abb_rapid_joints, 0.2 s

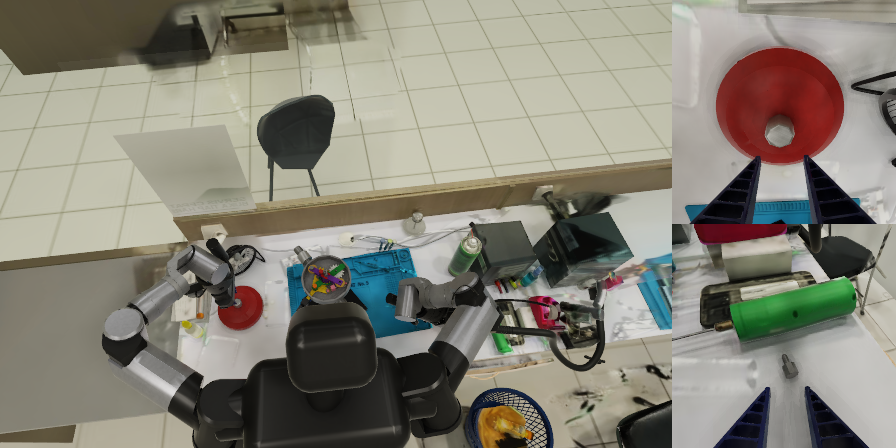R joints -69 -59 107 -95 -59 94 84, 224 -495 20, -22 -83 -51, -97 25 0, 30. L joints -78 77 -80 -96 95 69 -39, 387 289 105, 0 0 -100, 100 1 0, 38. Camera -83 -35 1323, 50 -3 -86, -11 -99 -2
T_ROB_R: MoveAbsJ [-68.6,-59.4,107.4,-95.0,-58.7,94.5,84.2], vmax, fine, tool0;
T_ROB_R: g_MoveTo 29.8;
T_ROB_L: MoveAbsJ [-77.6,76.7,-80.1,-95.7,95.0,68.9,-38.9], vmax, fine, tool0;
T_ROB_L: g_MoveTo 37.7;

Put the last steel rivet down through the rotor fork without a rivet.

T_ROB_R: MoveAbsJ [-65.9,-60.6,107.5,-93.4,-56.1,92.3,82.9], vmax, fine, tool0;
T_ROB_R: g_MoveTo 30.3;
T_ROB_L: g_MoveTo 36.8;
